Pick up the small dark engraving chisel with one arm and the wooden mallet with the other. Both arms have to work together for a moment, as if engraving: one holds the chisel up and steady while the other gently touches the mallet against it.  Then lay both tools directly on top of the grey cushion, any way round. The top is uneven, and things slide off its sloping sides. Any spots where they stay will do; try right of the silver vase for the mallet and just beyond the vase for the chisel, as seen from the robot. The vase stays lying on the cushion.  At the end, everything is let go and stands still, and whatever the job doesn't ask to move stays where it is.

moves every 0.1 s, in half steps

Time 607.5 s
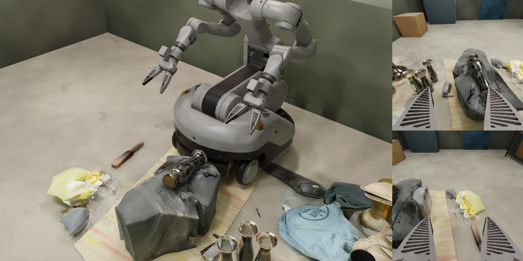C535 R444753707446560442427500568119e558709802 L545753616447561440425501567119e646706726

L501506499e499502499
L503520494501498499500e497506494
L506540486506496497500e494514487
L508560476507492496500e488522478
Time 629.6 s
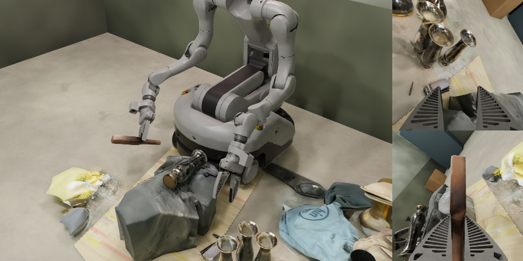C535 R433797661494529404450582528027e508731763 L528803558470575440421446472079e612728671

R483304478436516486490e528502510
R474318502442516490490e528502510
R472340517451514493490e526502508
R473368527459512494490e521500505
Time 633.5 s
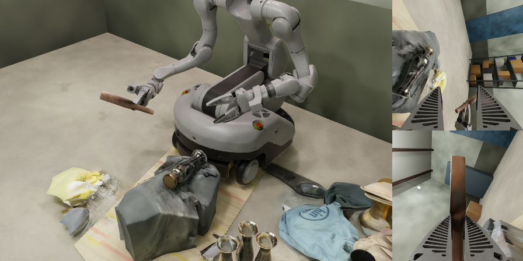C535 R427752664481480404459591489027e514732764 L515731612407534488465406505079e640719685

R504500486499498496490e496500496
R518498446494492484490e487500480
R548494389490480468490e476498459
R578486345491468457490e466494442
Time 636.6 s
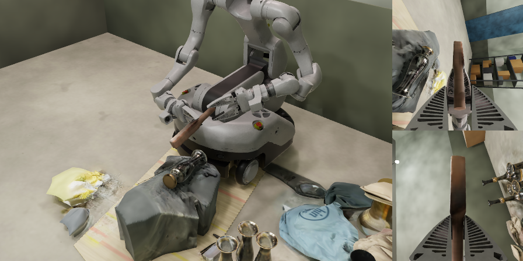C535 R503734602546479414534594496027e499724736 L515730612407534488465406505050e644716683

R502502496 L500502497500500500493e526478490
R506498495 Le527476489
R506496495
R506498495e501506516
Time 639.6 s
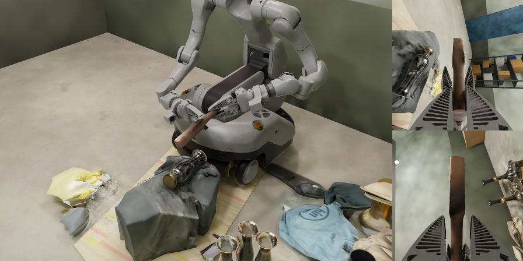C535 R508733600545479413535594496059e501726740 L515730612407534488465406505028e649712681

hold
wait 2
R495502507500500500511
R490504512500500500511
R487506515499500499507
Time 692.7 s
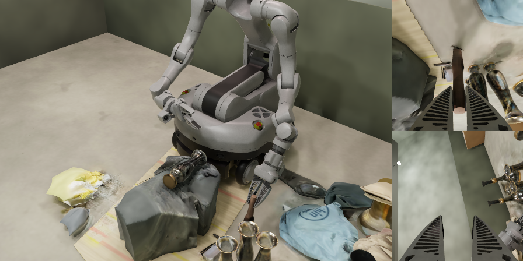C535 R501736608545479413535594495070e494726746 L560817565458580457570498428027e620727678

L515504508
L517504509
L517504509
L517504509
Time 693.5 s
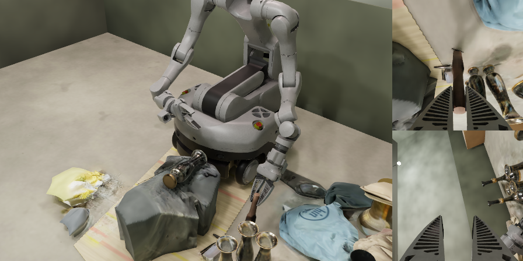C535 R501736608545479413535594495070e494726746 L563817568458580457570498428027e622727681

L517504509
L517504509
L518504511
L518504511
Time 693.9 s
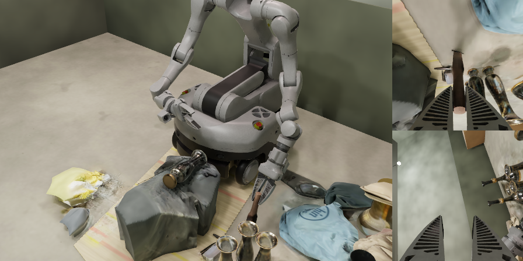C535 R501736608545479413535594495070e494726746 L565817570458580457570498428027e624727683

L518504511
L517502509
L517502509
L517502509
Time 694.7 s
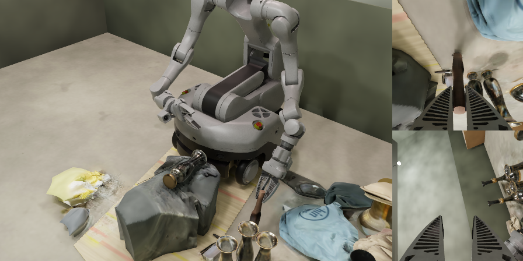C535 R501736608545479413535594495070e494726746 L570817573458580458570498428027e626726686

L514500509
L511502506
L513500505
L513500505
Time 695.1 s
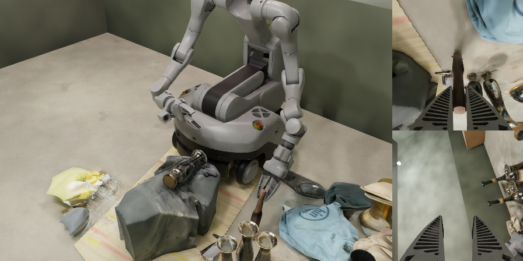C535 R501736608545479413535594495070e494726746 L572818575458580458570498428027e627726688

L511500506
L511500506
L511500506
L511500506
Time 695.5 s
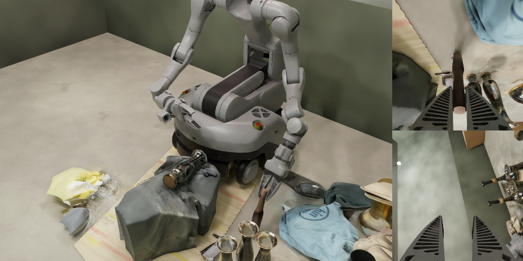C535 R501736608545479413535594495070e494726746 L573818576458580458570498428027e628726689

L508500503
L510500502
L511500503
L511500506
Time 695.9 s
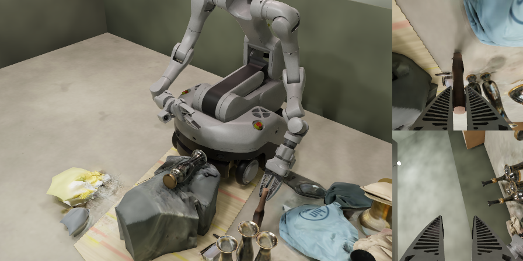C535 R501736608545479413535594495070e494726746 L574818577458580458570498428027e629726690

L510500505
L510500505
L510500505
L511500506
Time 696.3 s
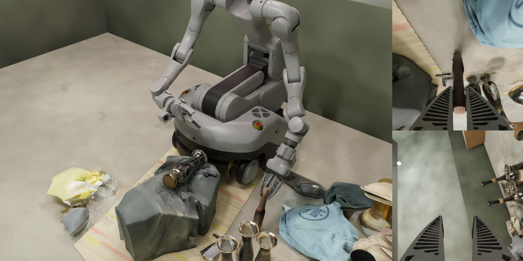C535 R501736608545479413535594495070e494726746 L575818578458580458570498428027e630725691

L511500503
L508500503
L506500500
L504500499
L504500499
L504500499
L504500499
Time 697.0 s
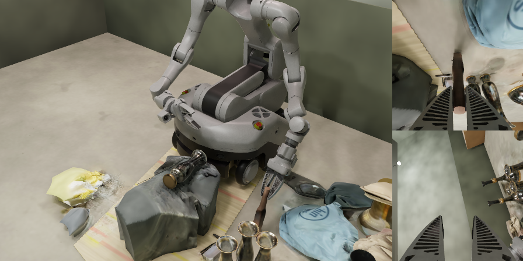C535 R501736608545479413535594495070e494726746 L576818578458580457570498428027e630725692

hold
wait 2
L499490499
L497480497
L489484491502502496490
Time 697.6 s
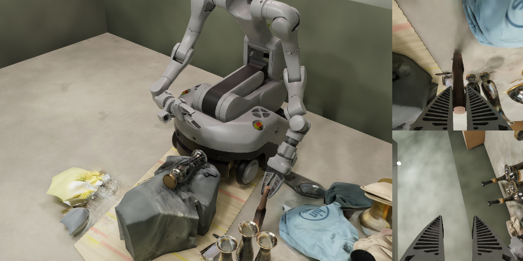C535 R501736608545479413535594495070e494726746 L576816578458580458570498428027e630725691

L484492485503502494490
L481492476503502494490
L481492476503502494490
L480492475503502494490
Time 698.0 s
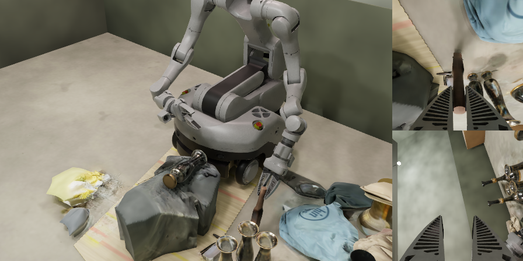C535 R501736608545479413535594495070e494726746 L571814575460583461568498427027e629725685

L488494481
L488496481502502496490e502494463
L485498481503502494490e499492455
L483496472503502494490
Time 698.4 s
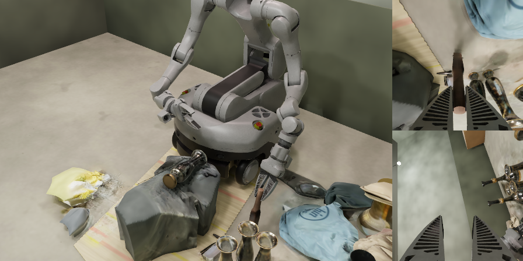C535 R501736608545479413535594495070e494726746 L568814572461585463567498425027e628724678

L480496472503502494490
L479496473504502496490
L484494477
L487496477503500494490
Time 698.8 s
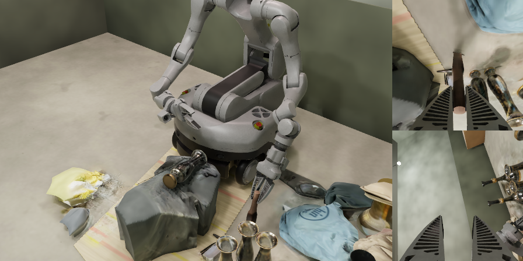C535 R501736608545479413535594495070e494726746 L563814568462586467565499424027e625723670

L484500479503502494490
L483496475503502494490
L486496475502502493490
L487496477
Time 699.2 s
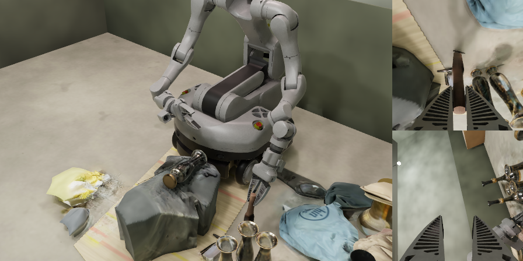C535 R501736608545479413535594495070e494726746 L559814565464588469564499423027e622722663

L490496480502500496490
L492498485e494488470
L494498484502500496490e497488473
L497500484
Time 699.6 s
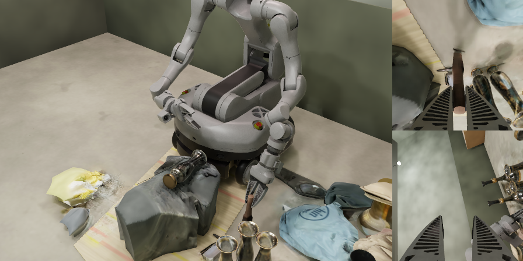C535 R501736608545479413535594495070e494726746 L557814563466589471563499423027e620720658

L494500484
L492500488500500497490
L492500488
L496498487500500497490
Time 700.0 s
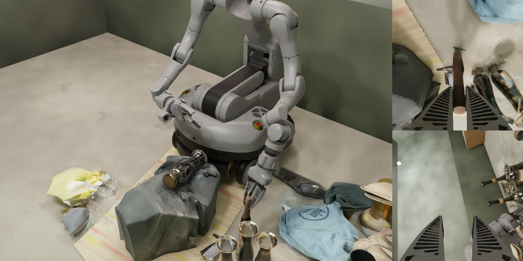C535 R501736608545479413535594495070e494726746 L555815562466590472563500422027e618720655

L499500487
L498500489500500497490
L498500491
L499500490
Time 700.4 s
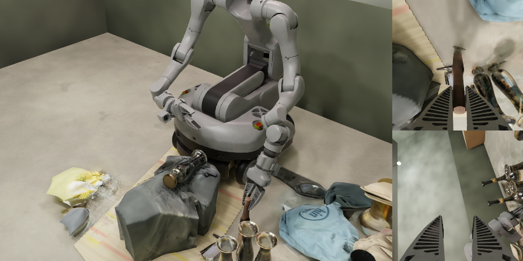C535 R501736608545479413535594495070e494726746 L554815561467590473563500422027e617719653

L500502492500500497490
L499504490
L502502490
L503502492
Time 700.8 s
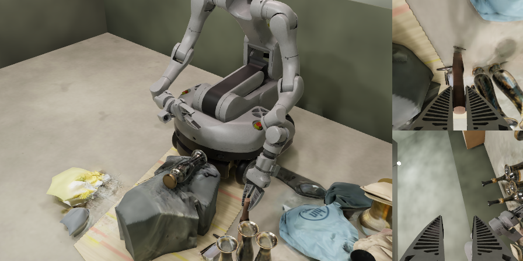C535 R501736608545479413535594495070e494726746 L553816560467591474563500422027e616719652

L503504492
L502502493
L502502493
L503502494
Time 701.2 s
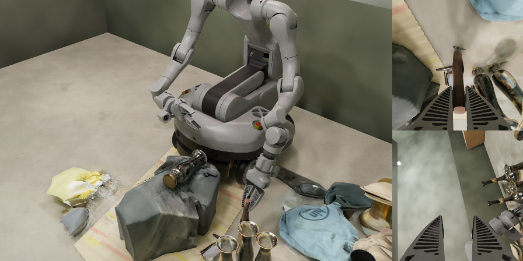C535 R501736608545479413535594495070e494726746 L553817560467591474563500422027e616719652

L503502494
L504504496
L504504496
L506504497
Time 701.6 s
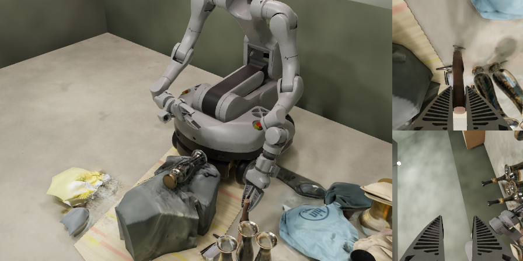C535 R501736608545479413535594495070e494726746 L553817560466590473562500422027e615719652

L506506497
L506506497
L507506499
L508504500
L508504500
L508506500
L510506499
L508504500
L508504500
L508504500
L508504500
L508504500
L508504500
L508504500
L508504500
L501502499
L494500500
L499500501500502497490
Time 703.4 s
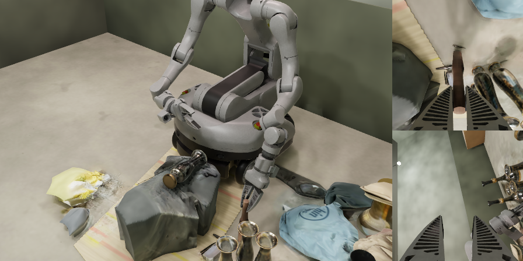C535 R501736608545479413535594495070e494726746 L552817559467590473562499422027e615719652

L504500504
L510500508500502500490
L514500509499504501490
L514500509
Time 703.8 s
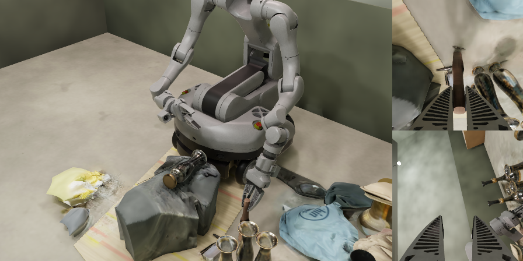C535 R501736608545479413535594495070e494726746 L554817561466590473561499421027e617719653

L512500510497504500490
L510500508
L508502506
L508502503
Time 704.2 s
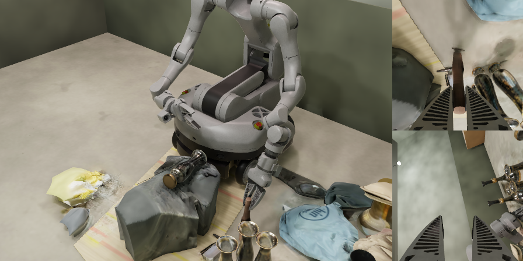C535 R501736608545479413535594495070e494726746 L555817562466590473560498420027e619719655

L510502505
L510500505
L510500505
L510502505
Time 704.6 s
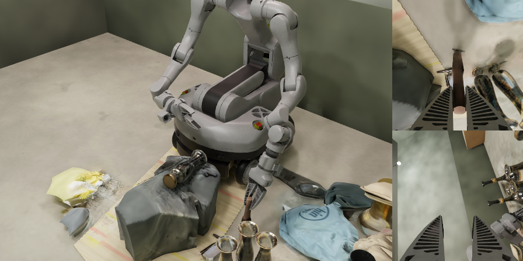C535 R501736608545479413535594495070e494726746 L556817563466590473560498420027e620719656

L510502505
L510500505
L508500503
L508502503
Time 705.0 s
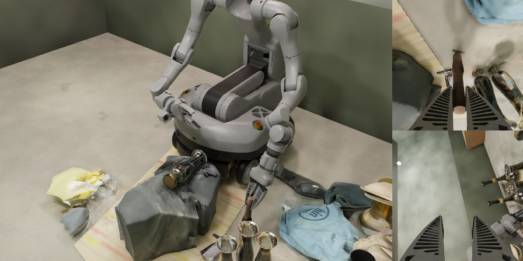C535 R501736608545479413535594495070e494726746 L557817563466590473560498420027e621720656

L510500505
L510500505
L508500506
L507500505
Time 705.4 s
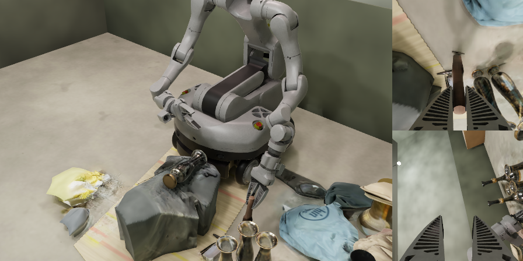C535 R501736608545479413535594495070e494726746 L558817564466590472560498420027e622720657

L507500505
L507500505
L507500505
L507500505
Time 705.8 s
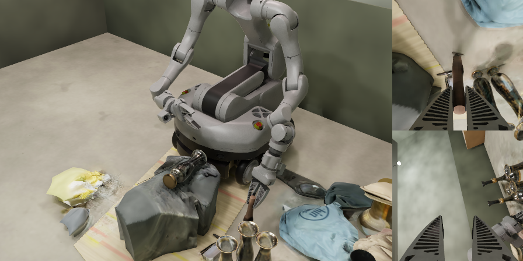C535 R501736608545479413535594495070e494726746 L560817565466590472560498420027e623720658

L507500505
L507500505
L507500505
L507500505
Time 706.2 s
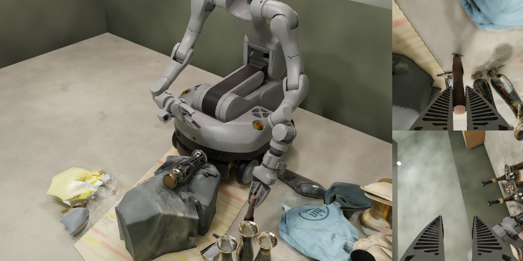C535 R501736608545479413535594495070e494726746 L561817565466590473560498420027e623720659

L507500505
L507500505
L507498505
L506498503
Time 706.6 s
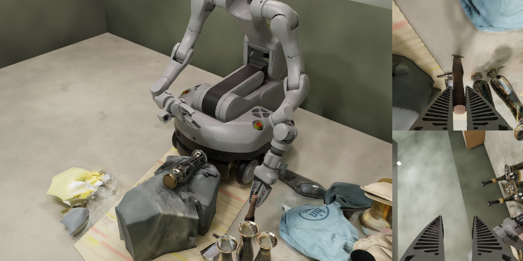C535 R501736608545479413535594495070e494726746 L562817566466590473560498420027e624720660

L506498503
L504498504
L504498504
L504498504
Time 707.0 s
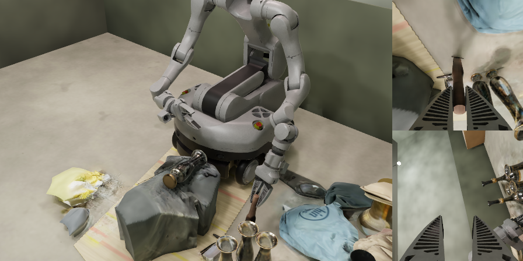C535 R501736608545479413535594495070e494726746 L563817567466590472560498420027e625720661

L504498504
L503498503
L501498504
L504498504
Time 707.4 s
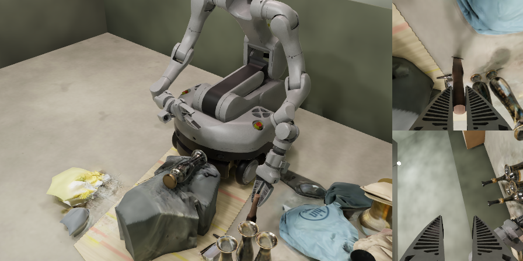C535 R501736608545479413535594495070e494726746 L564817567466590472560498420027e626720661

L504498504
L504500504
L503500506
L504500504
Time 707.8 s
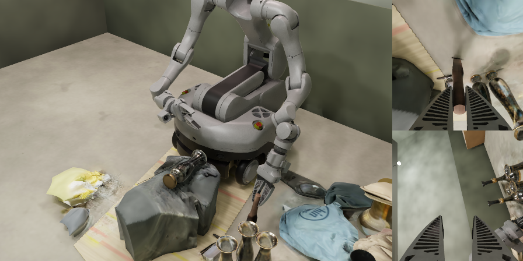C535 R501736608545479413535594495070e494726746 L565817568466590472560498420027e627720662

L505498506
L501498504
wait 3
L500500503
L503500503
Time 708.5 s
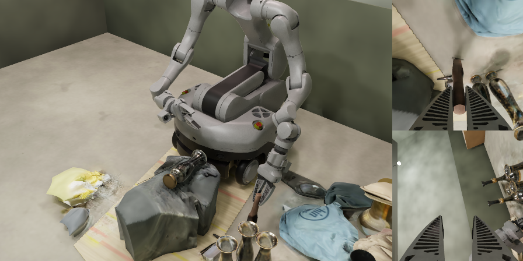C535 R501736608545479413535594495070e494726746 L566817569466590472560498420027e628720663

L503500503
L503500503
L504500504
L507500505
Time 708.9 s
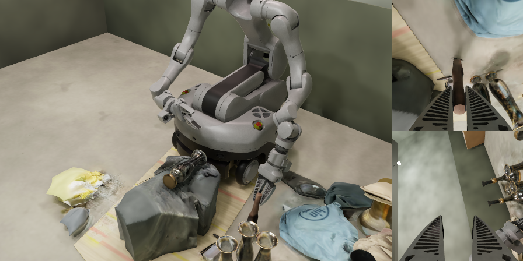C535 R501736608545479413535594495070e494726746 L567817569466590472560498420027e628720663

L507500505
L504502504
L504502504
L506500503
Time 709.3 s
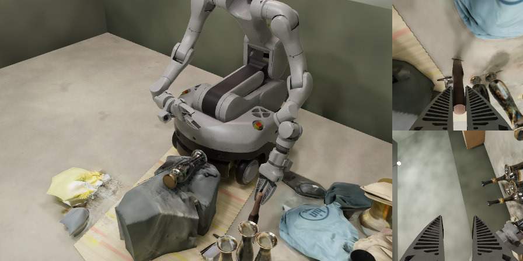C535 R501736608545479413535594495070e494726746 L568817570466590473560498420027e629720664

L507500505
L506500503
L504502504
L504502504
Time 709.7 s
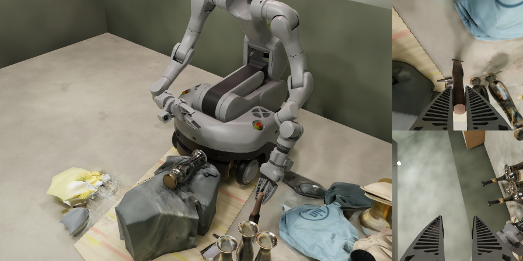C535 R501736608545479413535594495070e494726746 L569817570466590473560498420027e630720665

L506500503
L506500503
L504500504
L504500504
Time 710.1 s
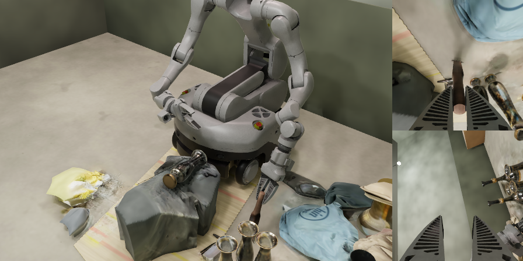C535 R501736608545479413535594495070e494726746 L570817571466590473560498420027e631720666

L504500504
L504500504
L503500503
L503500503
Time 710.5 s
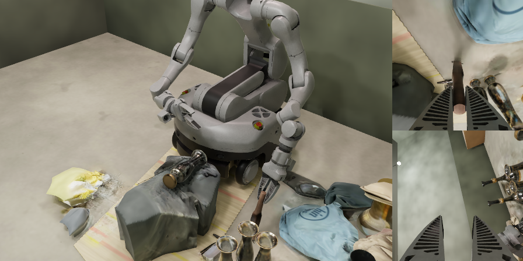C535 R501736608545479413535594495070e494726746 L572817572467590473560498420027e631719667

hold
hold
L494498500
L496498498
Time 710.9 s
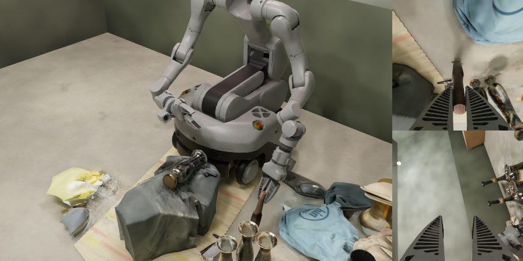C535 R501736608545479413535594495070e494726746 L572817572466590473560498420027e632719667

hold
hold
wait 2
L500494500
L500490500
